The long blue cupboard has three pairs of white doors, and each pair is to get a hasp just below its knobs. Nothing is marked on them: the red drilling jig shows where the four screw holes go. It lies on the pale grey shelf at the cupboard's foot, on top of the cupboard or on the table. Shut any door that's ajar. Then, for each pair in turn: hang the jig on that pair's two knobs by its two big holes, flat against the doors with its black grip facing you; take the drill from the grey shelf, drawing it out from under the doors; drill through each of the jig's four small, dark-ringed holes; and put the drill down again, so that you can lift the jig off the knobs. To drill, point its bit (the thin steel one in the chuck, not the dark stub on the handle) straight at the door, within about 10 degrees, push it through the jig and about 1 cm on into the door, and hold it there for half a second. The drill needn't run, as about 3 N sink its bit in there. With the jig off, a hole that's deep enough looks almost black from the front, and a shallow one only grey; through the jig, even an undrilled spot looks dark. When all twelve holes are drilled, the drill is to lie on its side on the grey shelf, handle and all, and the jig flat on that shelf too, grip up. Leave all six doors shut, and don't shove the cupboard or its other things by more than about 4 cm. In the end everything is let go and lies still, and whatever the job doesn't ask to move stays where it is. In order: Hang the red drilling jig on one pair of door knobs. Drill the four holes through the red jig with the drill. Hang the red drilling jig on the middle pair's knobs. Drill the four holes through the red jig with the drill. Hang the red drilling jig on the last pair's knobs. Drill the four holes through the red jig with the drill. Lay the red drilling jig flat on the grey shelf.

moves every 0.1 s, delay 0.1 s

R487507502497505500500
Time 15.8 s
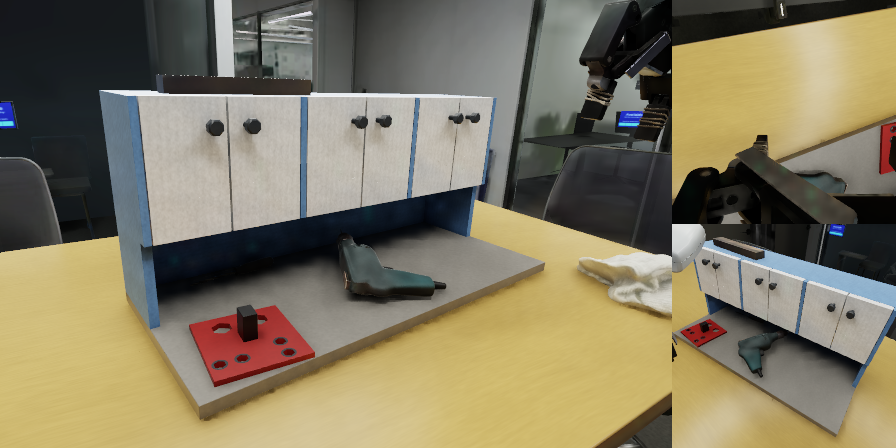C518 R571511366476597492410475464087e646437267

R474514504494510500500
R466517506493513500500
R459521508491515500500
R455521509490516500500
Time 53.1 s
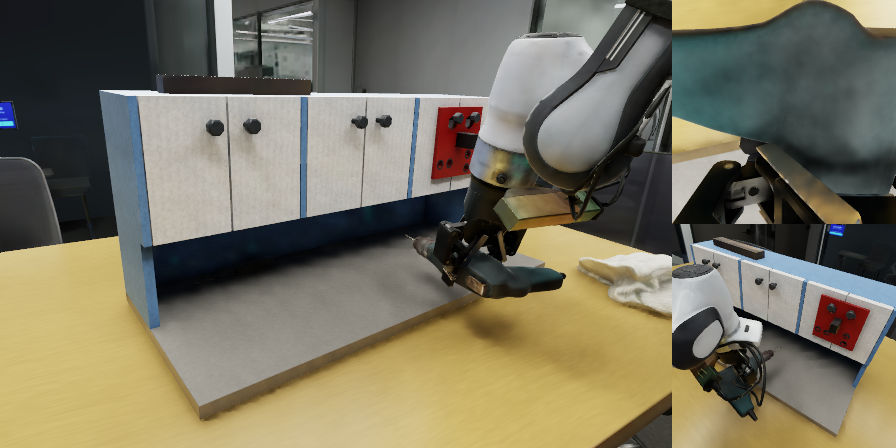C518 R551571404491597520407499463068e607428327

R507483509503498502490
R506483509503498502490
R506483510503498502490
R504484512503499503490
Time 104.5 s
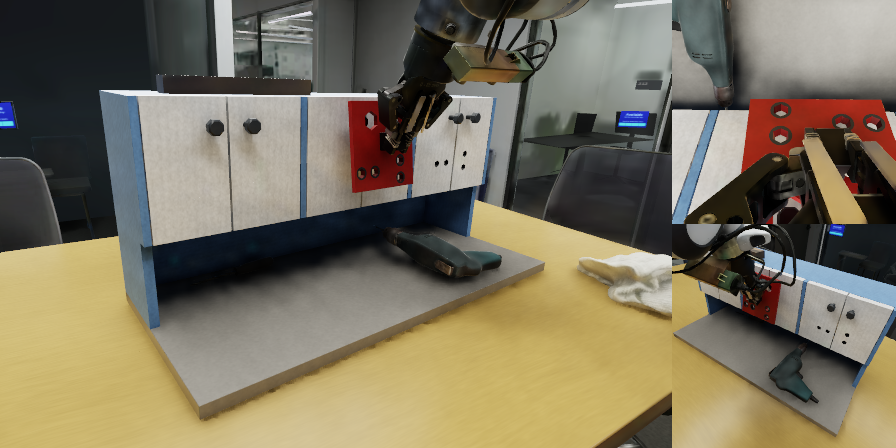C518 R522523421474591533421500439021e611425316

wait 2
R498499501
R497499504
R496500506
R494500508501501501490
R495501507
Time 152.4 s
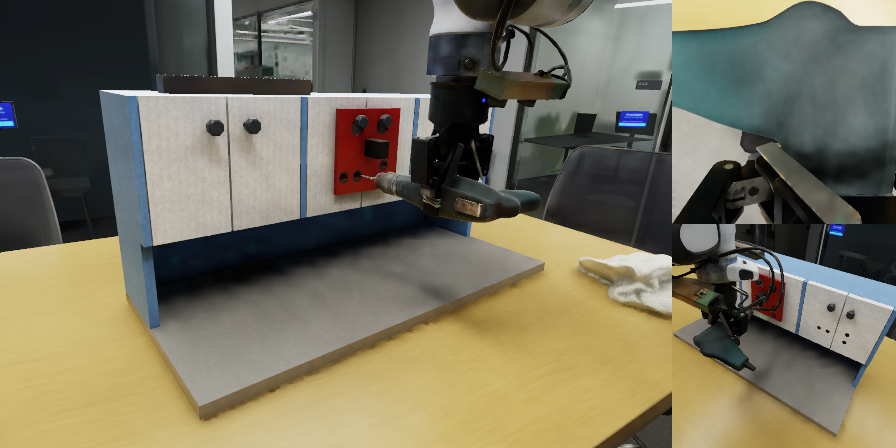C518 R538542396501600498421499438068e611425316

R495501503
R497501502
hold
R501502498
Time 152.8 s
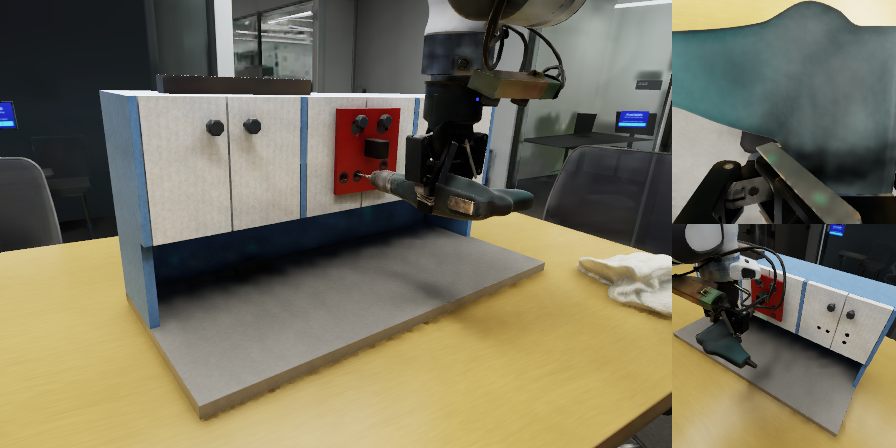C518 R536541397500600498421499438068e610425318

R502502497
R502502497
R502501497
R502501498
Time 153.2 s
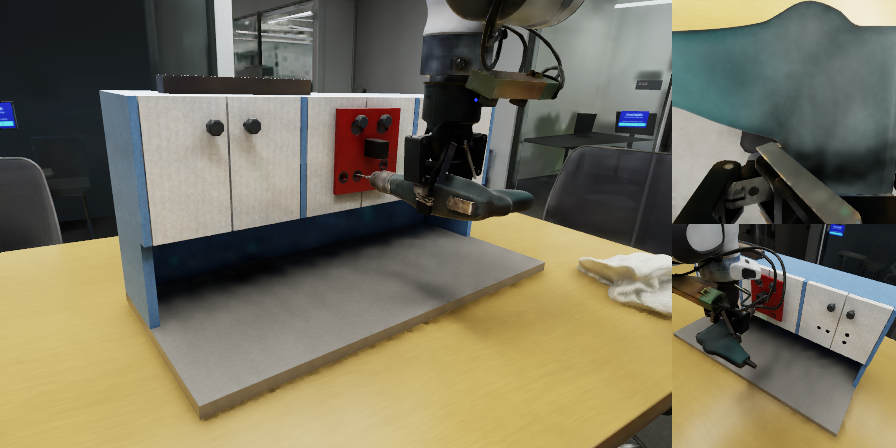C518 R536542397500600497421498439068e610426318

R502501499
R502501500
R502500500
hold
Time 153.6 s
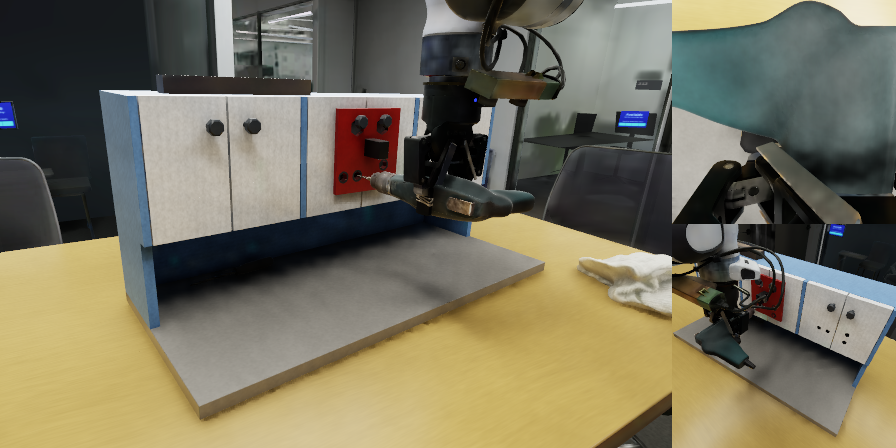C518 R536542397500600497420499440068e610426318

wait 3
R500501501
R498501503
R497502505
R496502506
R495502508
R493502510
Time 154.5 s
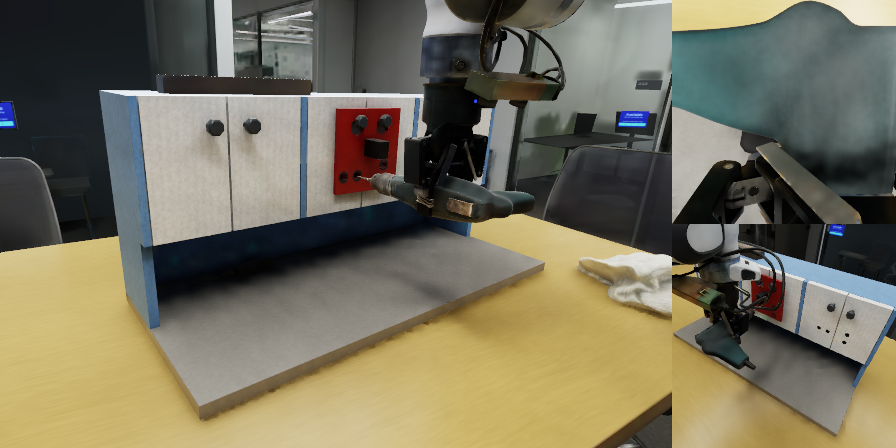C518 R537542397501600497420498440068e610426319

R494501510
R494501508
R495500507
R496500506
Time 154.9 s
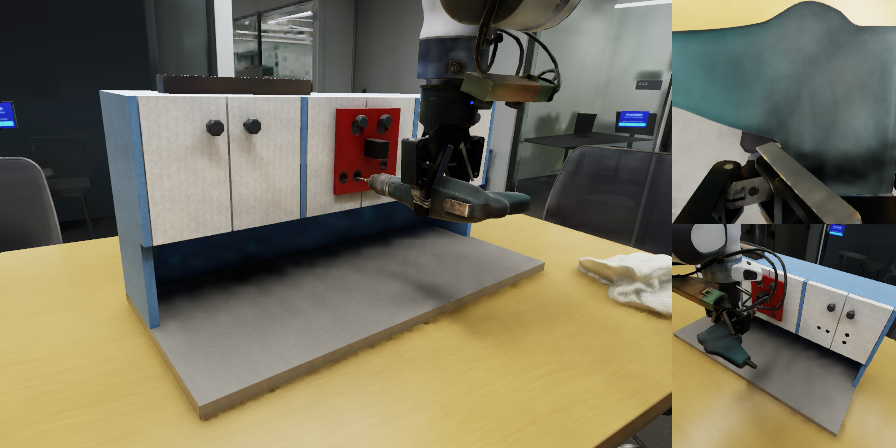C518 R536543398500600497420498440068e609426320

R497499505
R497499505
R497500504
R498500503
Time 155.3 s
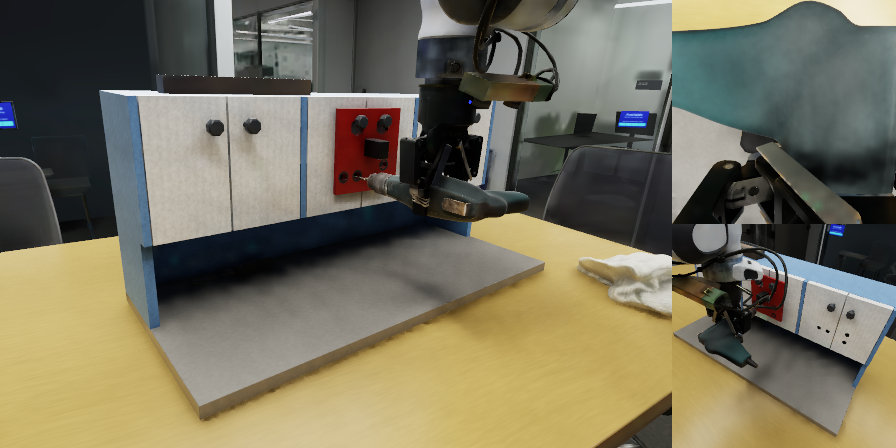C518 R535542399501600497420499440068e609426320

R499501502
hold
hold
hold
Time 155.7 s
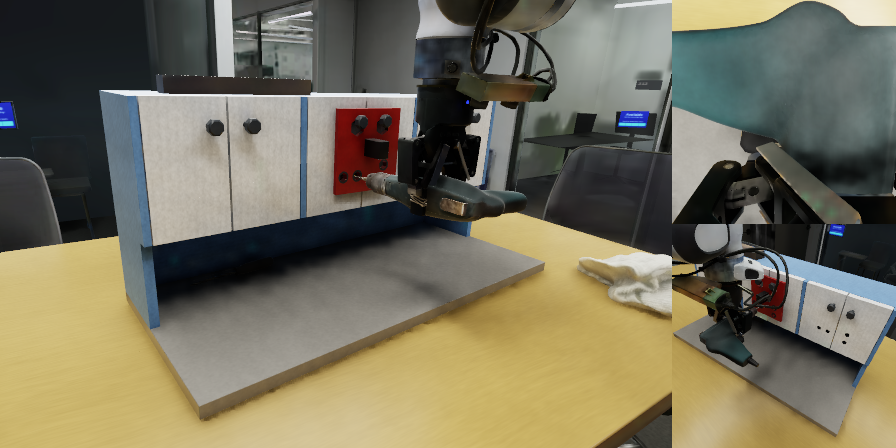C518 R535543399501600497420499440068e609426321

hold
R498498502
R496497505
R495496507
R493494509
R492494511
R492493511
R492493512
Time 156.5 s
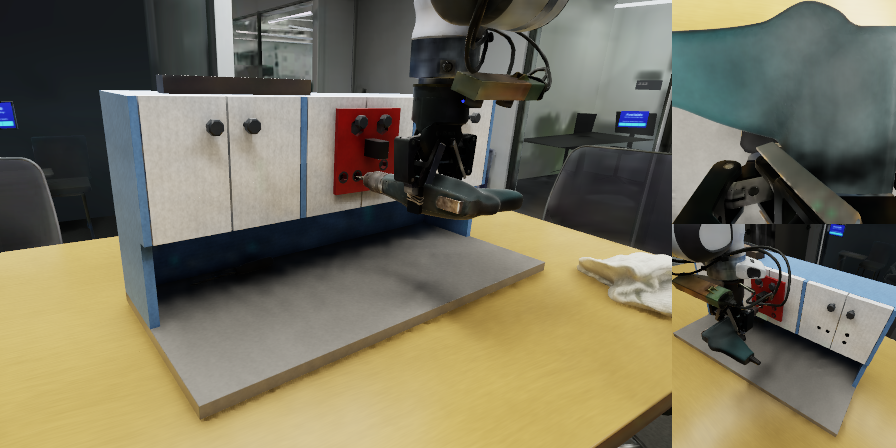C518 R534542401501600497420499440068e608427323

R492493512
R493494511
R494494509
R493495509
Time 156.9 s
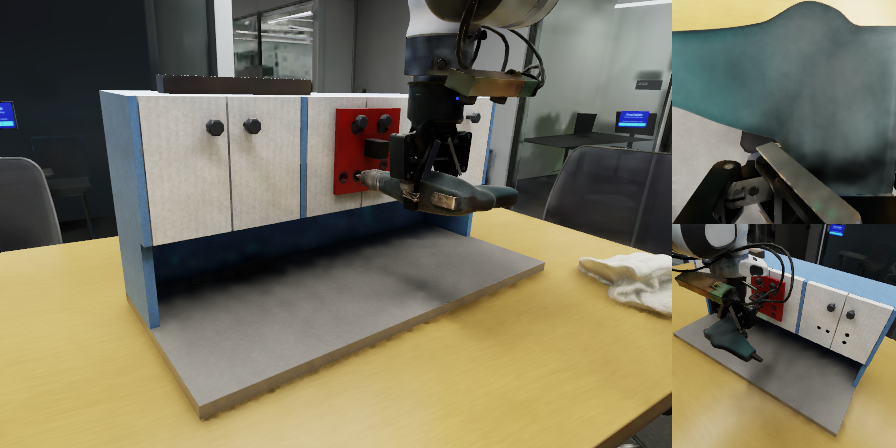C518 R533542402502600496420499440068e607427324

R493496509
R493496509
R493496509
R493496509
R493496509
R493496509
R493496509
R493496509
R497499503
R501502498
R506502491
R510501485
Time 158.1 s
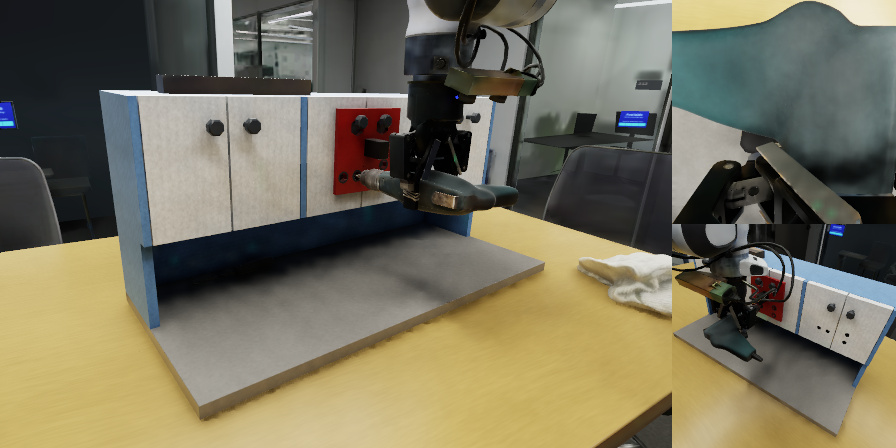C518 R533542402502600496420499440068e607427324

R515501478
R519498473
R520496470
R522496467
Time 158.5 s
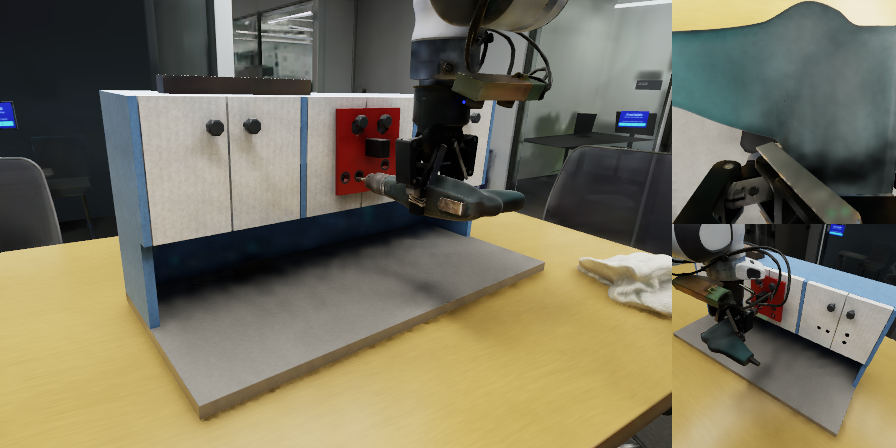C518 R535543399502600496420500440068e608427322

R509497469
R498499472
R490499476
R486500483
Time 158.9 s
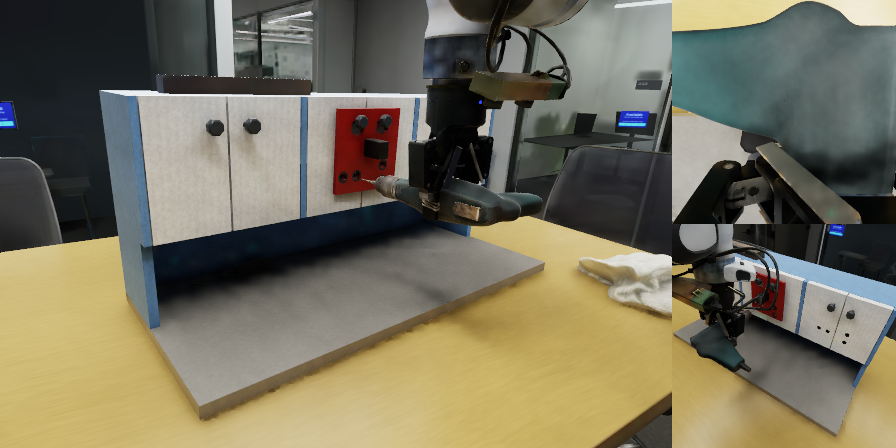C518 R538542393503600497420500440068e610425317

R487500489
R490500493
R491501498
R491501501
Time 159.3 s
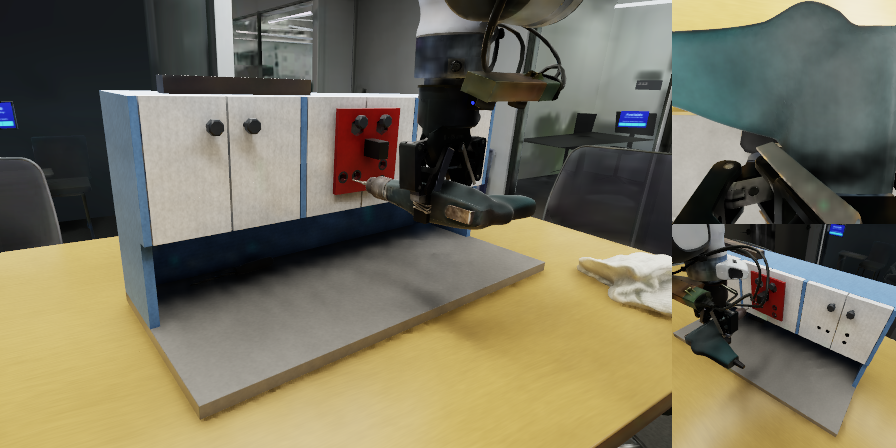C518 R534542391502600497420500439068e610425316

R491501503
R490500505
R490499506
R492499504
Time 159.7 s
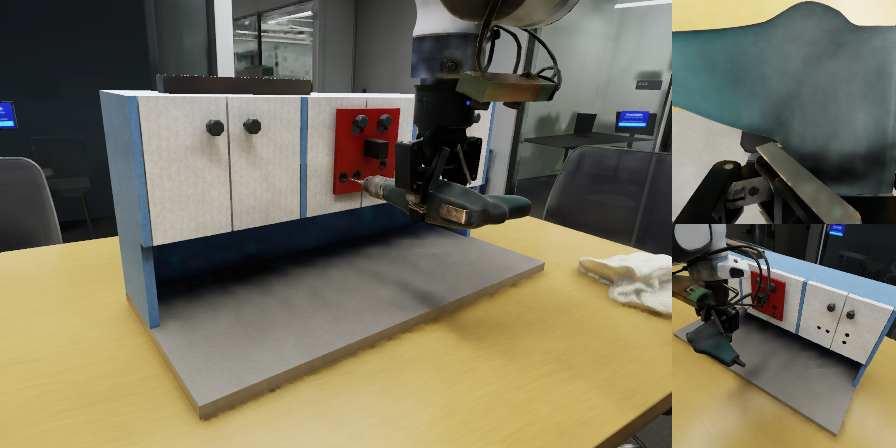C518 R533542392501600497420500440068e609426317

R494500502
R497500501
hold
hold
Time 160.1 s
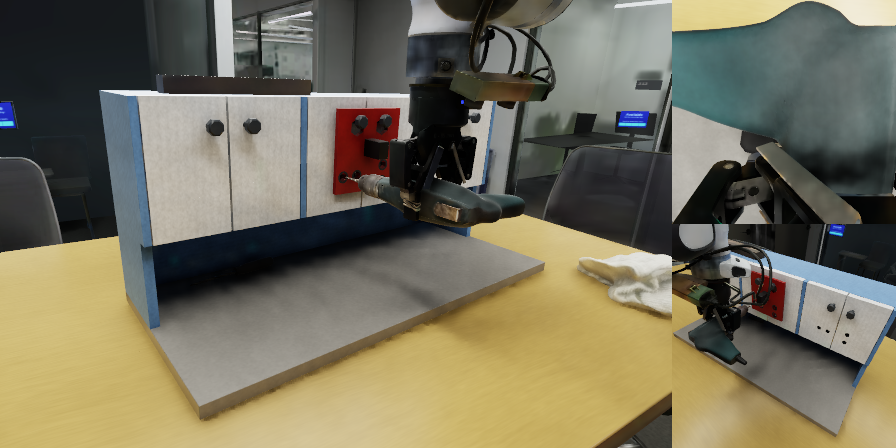C518 R531542393501600497420499440068e609426318

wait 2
R498500501
R496501502
R495501504
R495502505
R495503507
R495503507
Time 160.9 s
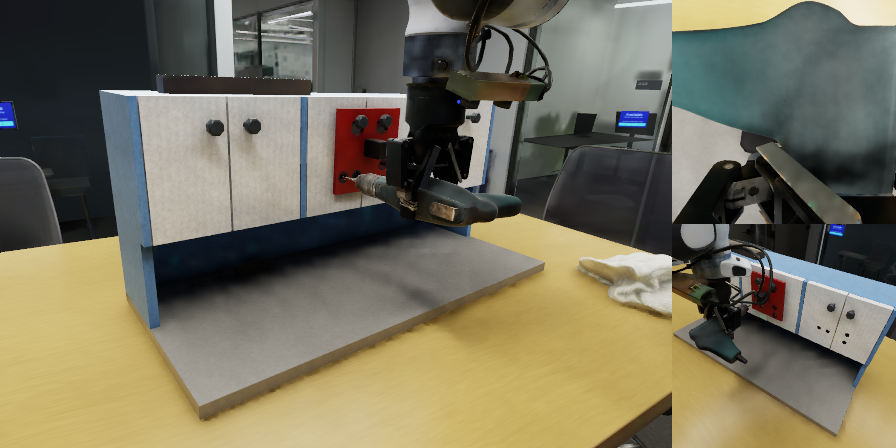C518 R530542393500600497420499440068e608426319

R496502506
R497502504
R499501503
hold
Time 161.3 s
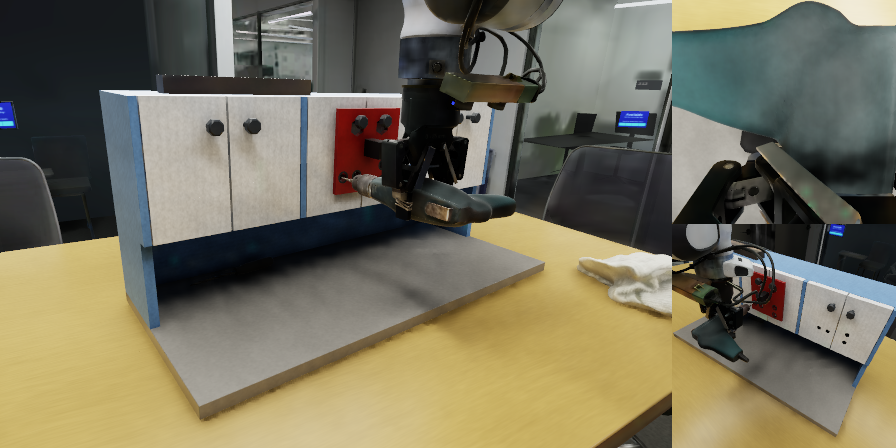C518 R529543395500600497420499440068e607427321

hold
hold
hold
R498499503
R496498505
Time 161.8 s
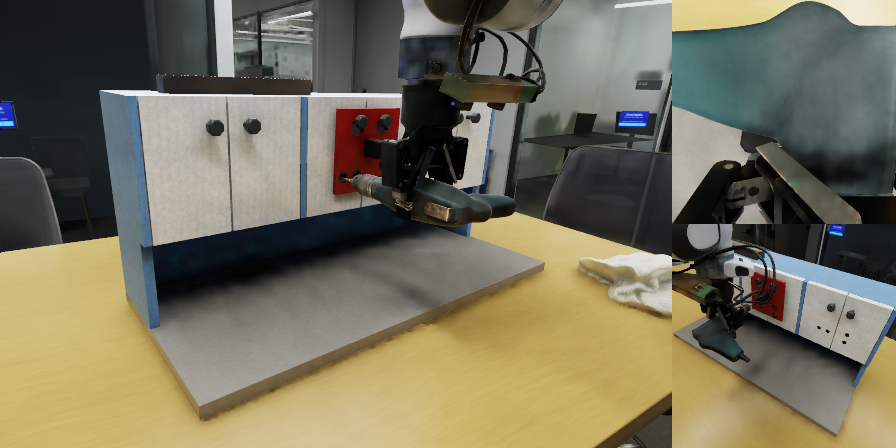C518 R529543395501600497420499440068e607427321

R494496507
R493495509
R492494510
R492494511
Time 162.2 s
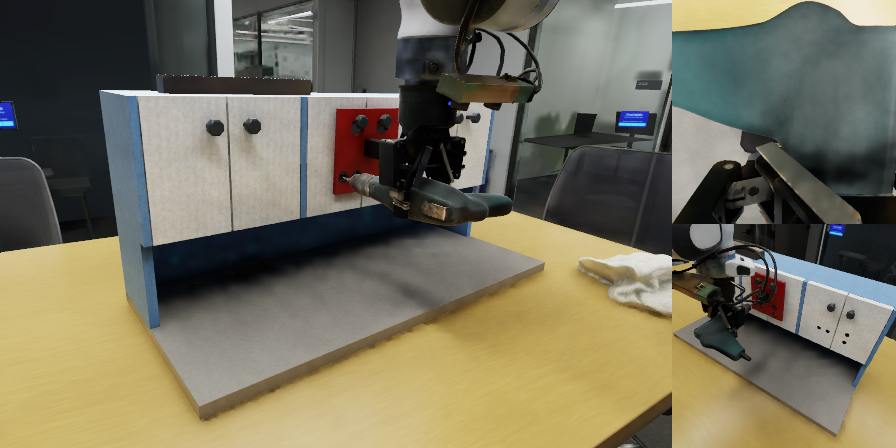C518 R528543396500600497420499440068e607427322

R492493510
R492494510
R493494509
R493494509
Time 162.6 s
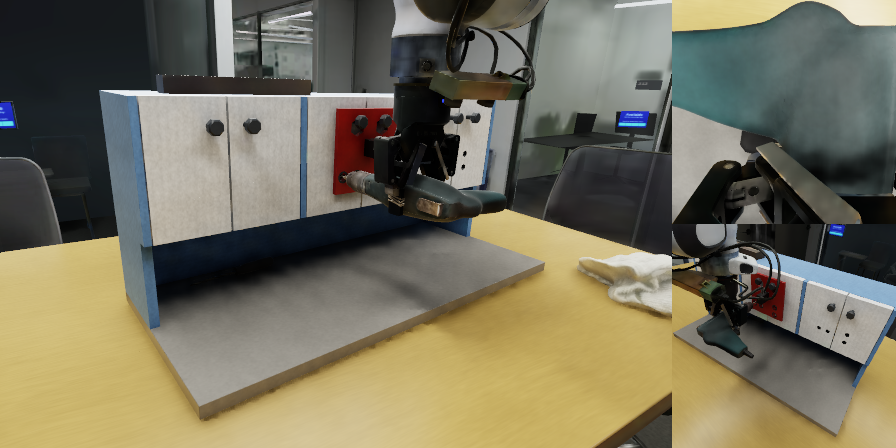C518 R527542398501600497420499440068e606428324

R493495509
R493496509
R493496509
R493496509
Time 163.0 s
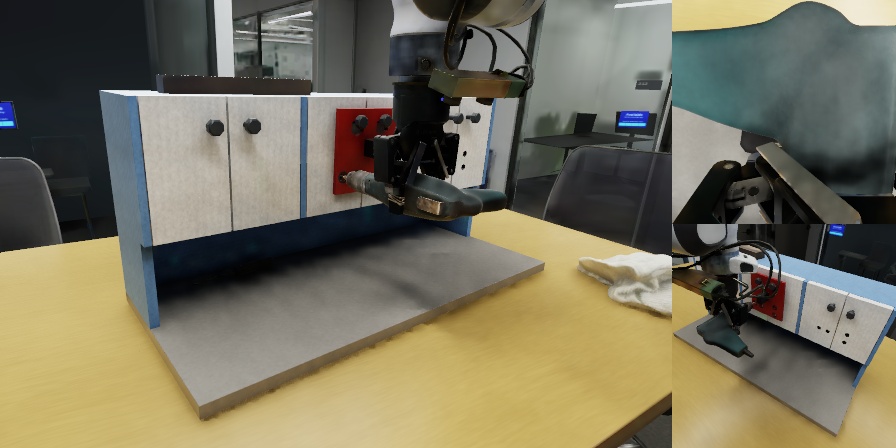C518 R527542398502600496420499440068e606428324

R493496509
R493496509
R493496509
R493496509
R493496509
R497498503
R502501497
R506501491
R511500485
R515500478
R519498473
R519499468
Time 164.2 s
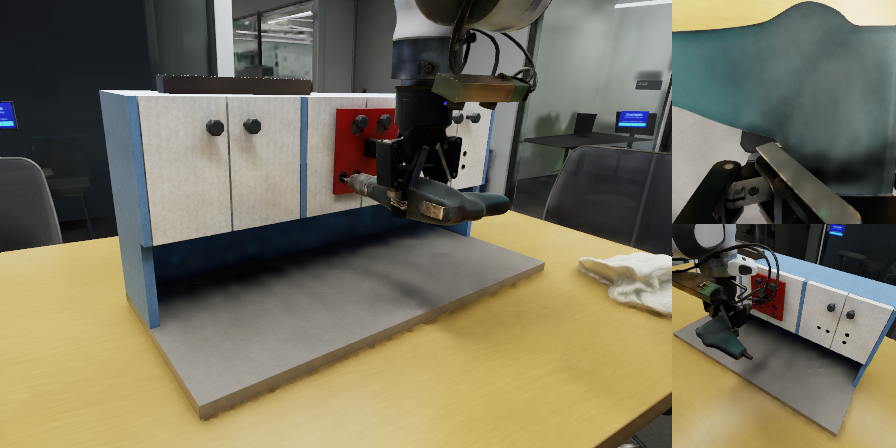C518 R528543396502600497420500440068e606427323

R517502464
R506512465502501502490
R495523467502502503490
R487529469502503503490
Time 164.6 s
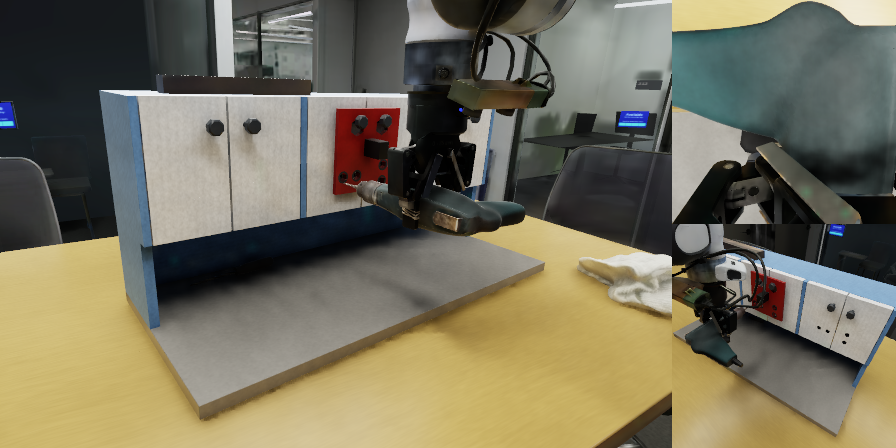C518 R531545390501600498420500440068e608426318

R482534471502504503490
R479537473501504503490
R479537477501503503490
R477538481501503502490
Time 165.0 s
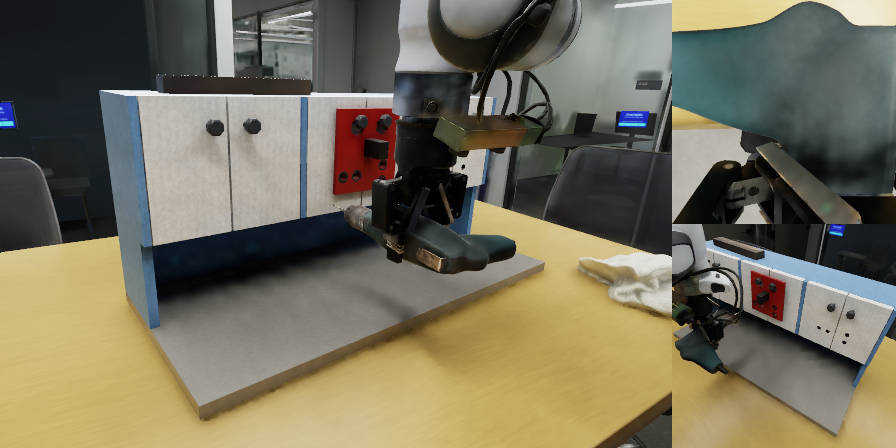C518 R525554382498600500418498443068e606427320

R475538484502503502490
R475536486502503502490
R470531497501502502490
R466526507500502502490
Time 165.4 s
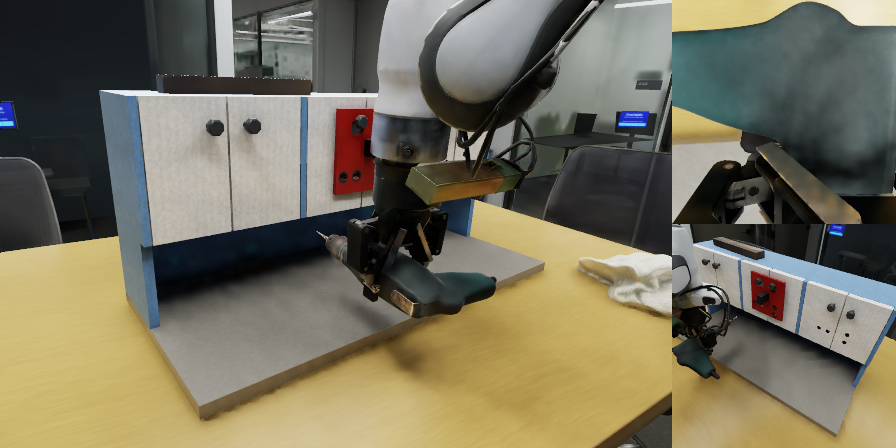C518 R517565377497600502417498445068e600430326

R466519515
R464515524500502502490
R464514529
R467511528
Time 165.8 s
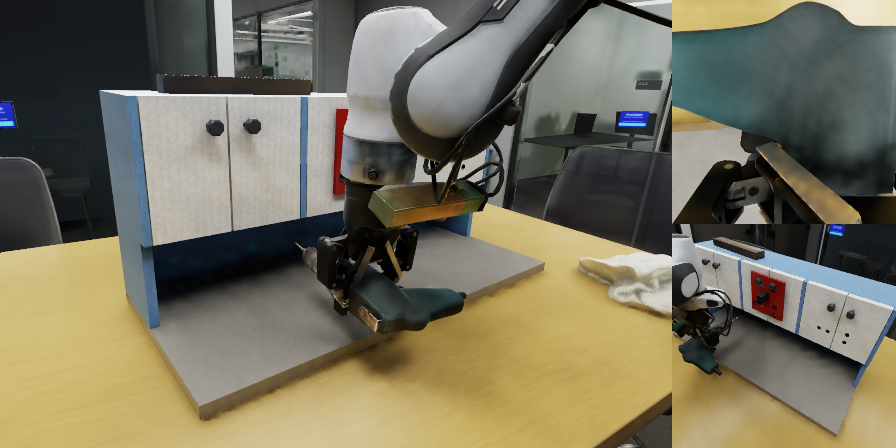C518 R508571381495600503416497446068e594435334

R467511528
R469511526499501500490
R472510523
R479508517
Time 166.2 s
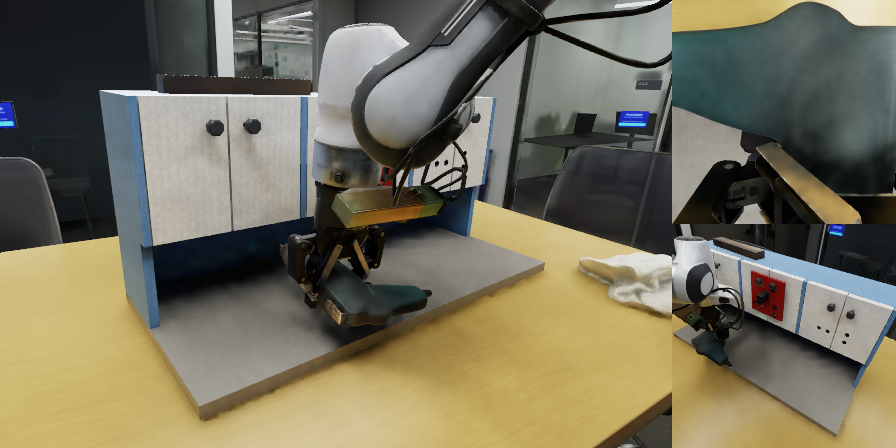C518 R498574390493600503416496447068e588441342

R485510512
R490512508
R493512505
R495511504
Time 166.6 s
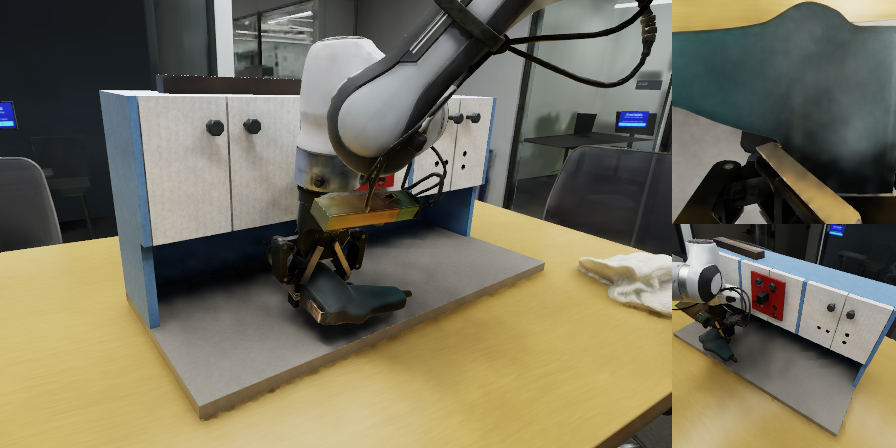C518 R493577395492600503415495447068e584446346

R497507501
R499506500
R500506499
R501507499
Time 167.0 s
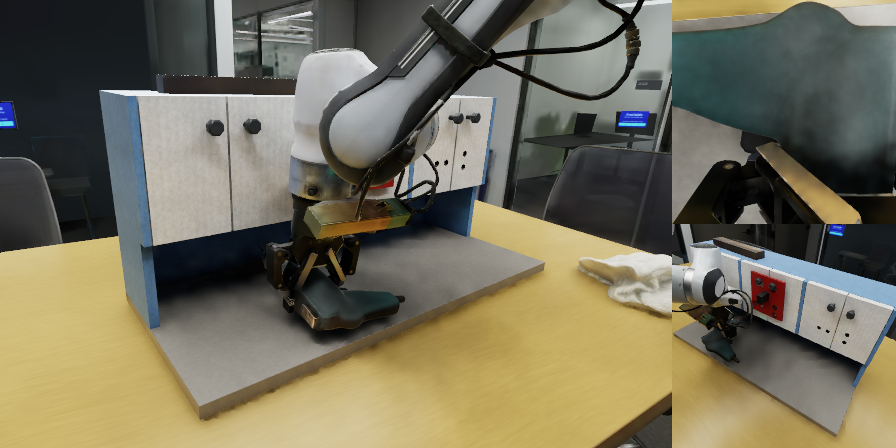C518 R491580396492600503415495447068e582449348

R501509498
R502508498
R502505497
R502504497
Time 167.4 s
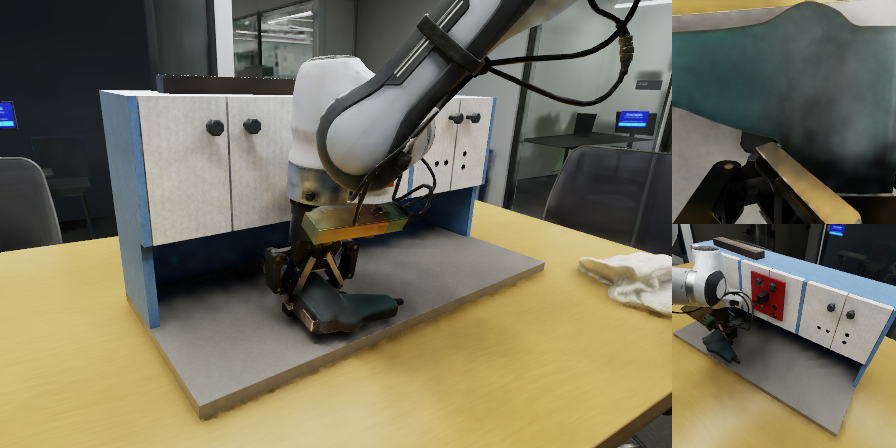C518 R491581397493600503415496447068e581450349

R502504497
R502504497
R502504497
R502504497
R502504497
R502503497
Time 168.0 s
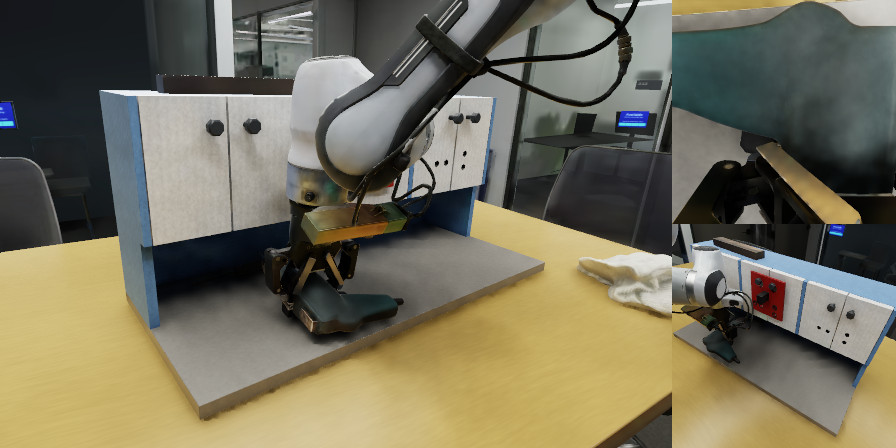C518 R491581397493600503415496447068e581450349

R502503497
R502503497
R502503497
R502503497500500499519
R502503497500500499519
R502502497500501500519
R502501499500501500512
